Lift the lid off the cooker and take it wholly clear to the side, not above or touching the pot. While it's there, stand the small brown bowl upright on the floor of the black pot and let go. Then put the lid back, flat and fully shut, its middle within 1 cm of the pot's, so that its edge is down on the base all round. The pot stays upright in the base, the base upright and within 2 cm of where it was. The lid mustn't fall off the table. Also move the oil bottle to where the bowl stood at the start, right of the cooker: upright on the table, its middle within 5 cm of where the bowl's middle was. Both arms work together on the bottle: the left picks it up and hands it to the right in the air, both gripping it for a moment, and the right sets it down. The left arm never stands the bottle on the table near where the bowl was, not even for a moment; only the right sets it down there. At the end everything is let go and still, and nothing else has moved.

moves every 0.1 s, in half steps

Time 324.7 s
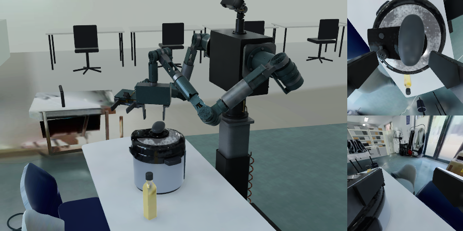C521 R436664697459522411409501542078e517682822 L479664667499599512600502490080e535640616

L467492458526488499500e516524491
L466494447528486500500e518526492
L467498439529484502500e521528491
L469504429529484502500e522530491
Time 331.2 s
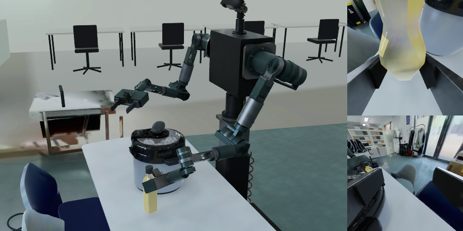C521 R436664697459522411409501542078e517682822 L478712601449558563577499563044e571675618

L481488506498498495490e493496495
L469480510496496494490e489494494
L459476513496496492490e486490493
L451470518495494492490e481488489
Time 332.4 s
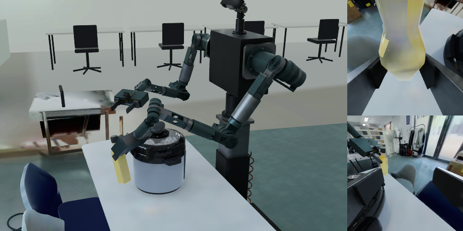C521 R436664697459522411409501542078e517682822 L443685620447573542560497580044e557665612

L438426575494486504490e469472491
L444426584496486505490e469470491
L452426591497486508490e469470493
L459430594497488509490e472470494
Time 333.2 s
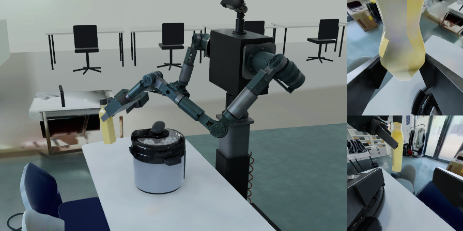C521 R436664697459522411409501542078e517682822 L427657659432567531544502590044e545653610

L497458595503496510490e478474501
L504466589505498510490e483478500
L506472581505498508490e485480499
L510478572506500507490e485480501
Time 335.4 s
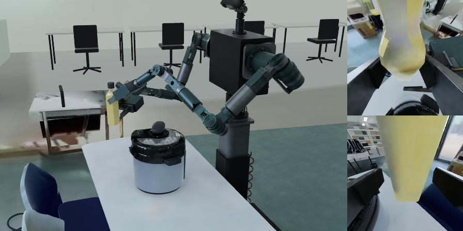C521 R430666687459522411409501542067e513681812 L430649687426558534542500591044e540646610

R500500500500500500460
R500500500500500500460
R500500500500500500460
R500500500500500500460
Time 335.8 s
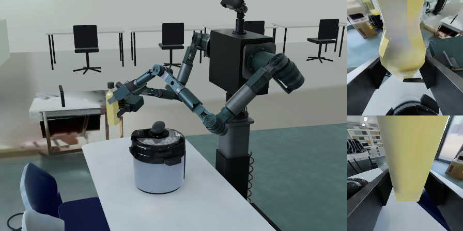C521 R430666687459522411409501542043e513681812 L430649687426558534542500591044e540646610

R500500500500500500460
R500500500500500500460
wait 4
L500500500500500500517
L500500500500500500517
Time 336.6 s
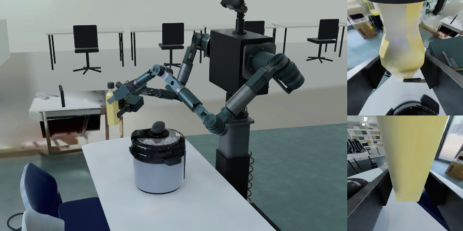C521 R430667687459523412409501542043e513681812 L430648687426558534542500591054e540646610

L500498500500500500511
hold
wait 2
L507492498
L515484495
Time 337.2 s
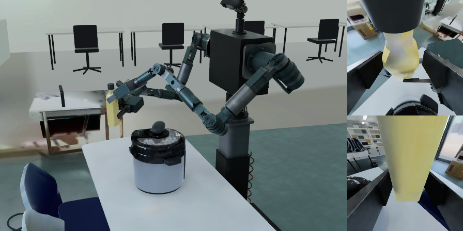C521 R430668687459523412409500542043e513681813 L431646687426558535543500590060e540646610

L518480492
L516480491
L516480491e504506501
L516480491e505508504
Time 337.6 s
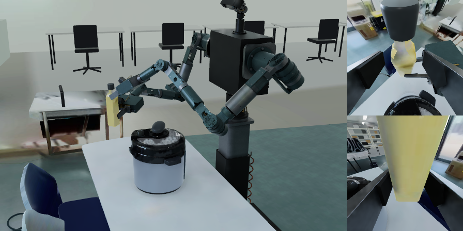C521 R430668687459523412409500542043e513681813 L434641684426557534542501591060e540645609

L517480494502500501509
L518480492500500500509
L516480491500500500508
L516480491500500500506
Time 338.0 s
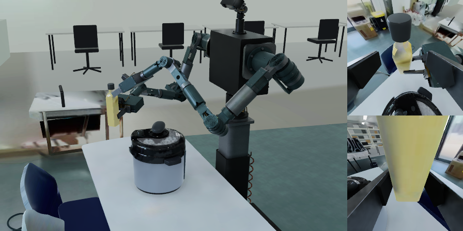C521 R430668687459523412409500542043e513681813 L438638683426558535543500590073e541646608

L518480492500500500508
L516480491500500500506
L508488495
L503496499
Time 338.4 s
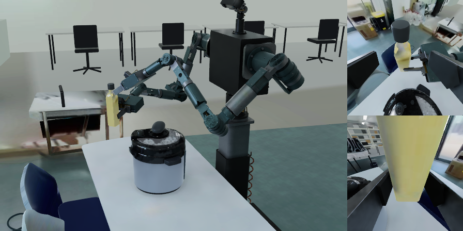C521 R430668687459523412409500542043e513681812 L441635682426558535543500590079e541645607

hold
hold
R497504503e504502500
R489514513e511504498
R480528527501502496490e522508493
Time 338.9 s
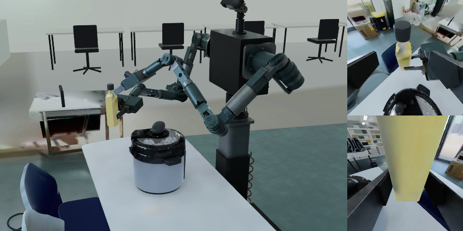C521 R429669689459523412409501542043e515681812 L441635682426558535543500590079e541645607

R470542542502504494490e530512488
R465554555502506494490e540514485
R462566569502506494490e547516483
R466578581502506494490e552516481
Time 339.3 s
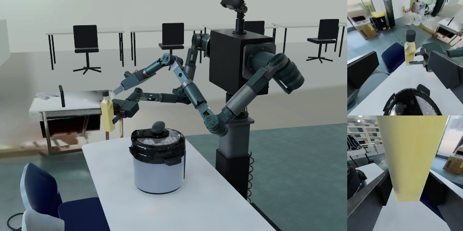C521 R421681702457526413411503545043e523684809 L441635682426558535543500590079e541645607

R472588594500506494490e557514478
R482596606498508495490e561514480
R489600615497510497490e564512481
R502602622497510497490e563508480
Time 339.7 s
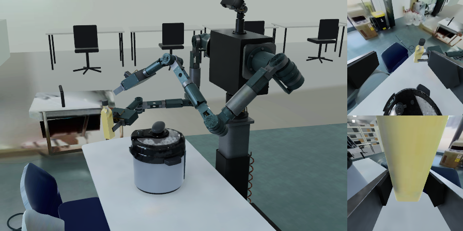C521 R418701724454526415413505549043e535687805 L441635682426558535543500590079e541645607

R515600627496512499490e562506482
R523594630497514501490e561504486
R535588626499514502490e556502487
R539578619500516504490e552500487
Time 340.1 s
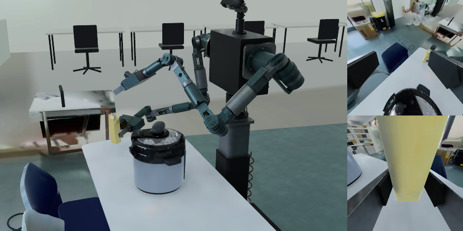C521 R423719751445524420418504557043e547688802 L441635682426558535543500590079e541645607

R540566604500514504490e547498489
R538552588500512504490e534498493
R530538564500510504490e527498495
R518522537501506503490e516498497
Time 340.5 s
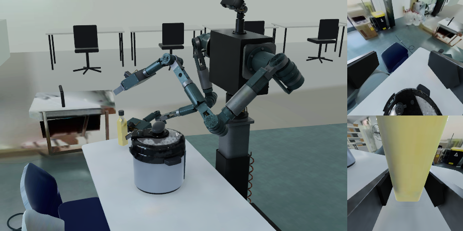C521 R430729768438522425423501564043e554687800 L441635682426558535543500590079e541645607

R508508514e507500498
hold
hold
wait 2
R502510501
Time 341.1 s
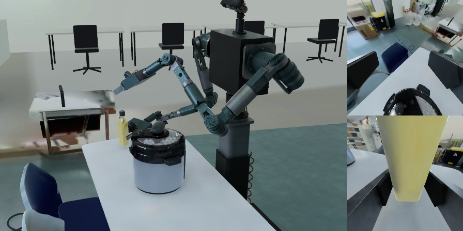C521 R431730768437522425423500564043e554687800 L441635682426558535543500590079e541645607

R502520501
R500524500
R498520499
R498516499e500502517
